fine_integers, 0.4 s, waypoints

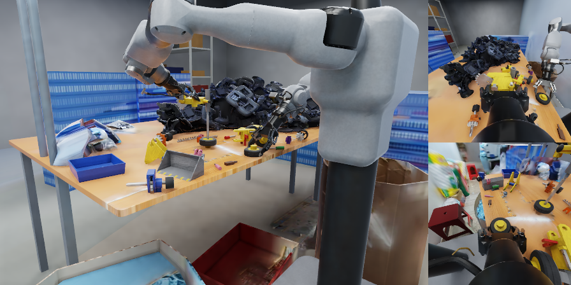R 352 -12 13, 17 69 -71, 97 -26 -1, 76. L 602 83 206, 10 -86 -50, -99 -12 0, 79. Camera -249 853 295, 67 -71 -23, -73 -68 0
35159,-1177,1315,-20102,-15383,-8246,7585,60224,8262,20599,16948,-14978,9732,7852

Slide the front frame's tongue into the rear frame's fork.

35135,-1165,1316,-20088,-15390,-8236,3514,60246,8340,19143,16952,-15013,9680,3734
